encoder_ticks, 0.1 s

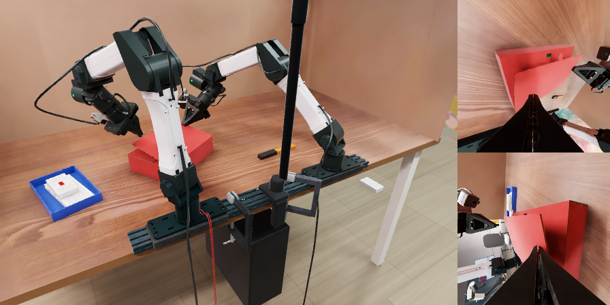R joints 26 136 111 -49 -55 10, 397 93 100, -21 81 -55, 30 -48 -82, 0. L joints 22 97 75 -70 34 -5, 304 281 142, 19 -54 -82, 44 -70 56, 0. Camera -592 453 565, 76 -42 -49, -48 -88 0
2346,3596,3315,1489,1424,2157,0,2303,3151,2896,1249,2431,1987,0

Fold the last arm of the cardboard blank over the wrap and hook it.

2346,3596,3315,1491,1424,2157,0,2237,3149,2979,1239,2361,1878,0
